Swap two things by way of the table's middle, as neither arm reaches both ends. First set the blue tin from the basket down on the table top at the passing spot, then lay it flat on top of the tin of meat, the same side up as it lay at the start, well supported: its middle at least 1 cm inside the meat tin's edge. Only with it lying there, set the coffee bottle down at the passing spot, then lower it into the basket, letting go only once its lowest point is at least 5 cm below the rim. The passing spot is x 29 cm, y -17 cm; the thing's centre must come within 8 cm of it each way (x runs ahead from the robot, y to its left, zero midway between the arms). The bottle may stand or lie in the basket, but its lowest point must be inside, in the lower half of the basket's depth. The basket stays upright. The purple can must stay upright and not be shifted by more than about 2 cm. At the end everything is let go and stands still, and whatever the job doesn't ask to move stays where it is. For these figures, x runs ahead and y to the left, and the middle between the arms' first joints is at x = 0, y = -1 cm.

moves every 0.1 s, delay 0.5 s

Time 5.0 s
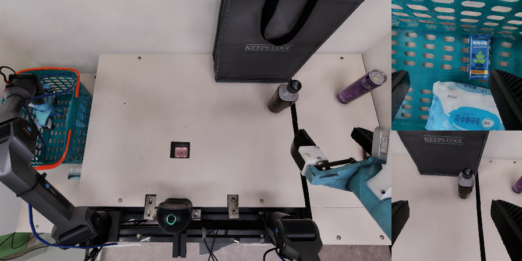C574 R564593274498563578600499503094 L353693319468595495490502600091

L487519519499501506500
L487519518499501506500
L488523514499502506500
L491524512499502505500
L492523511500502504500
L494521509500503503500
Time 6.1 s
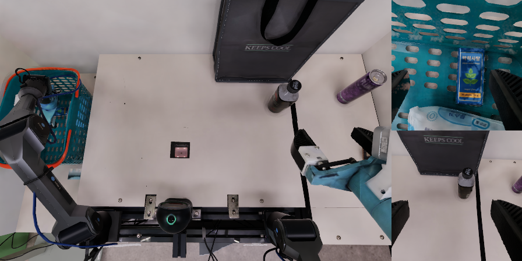C574 R564593274498563578600499503094 L346704324461592492488504599091

L496508505
L497505505
L497505504
L497505504502502501500
L497504504502502501500
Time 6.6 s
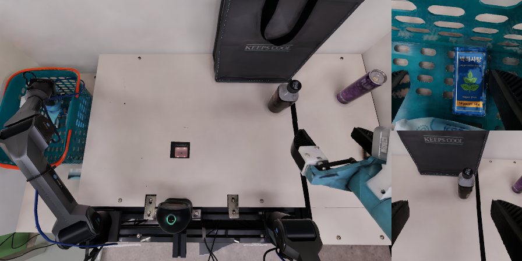C574 R564593274498563578600499503094 L346711325461592492489504599091

L497503503
L499503502
L500503501
L500502501
L500503501
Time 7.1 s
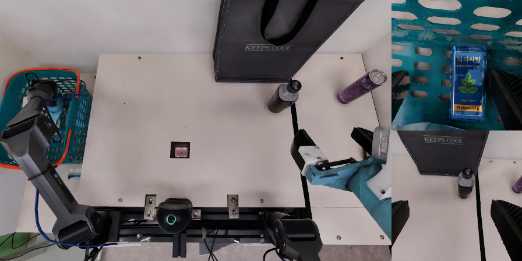C574 R564593274498563578600499503094 L345712326461592493490503599091

L500502500
L500502500
L500502499
L501502499
L501502499
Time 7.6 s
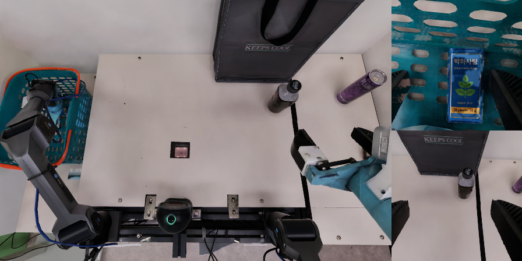C574 R564593274498563578600499503094 L345713326460592494490502600091

L501502499
L501502499
L501501499499500500460
L501501499499500500460
L500501498499500500460
L500501496499499500460
L500501496498499500460
L501501497498500500462
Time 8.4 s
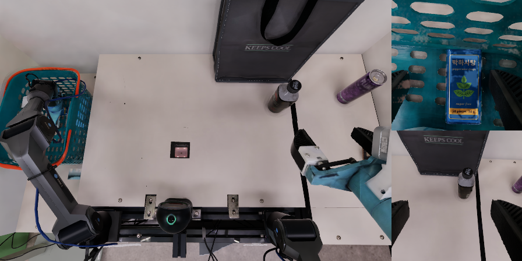C574 R564593274498563578600499503094 L344713327460591496491501600077

L501501497499500500462
L500501497499500500462
L501494496
L503487497
L506475496
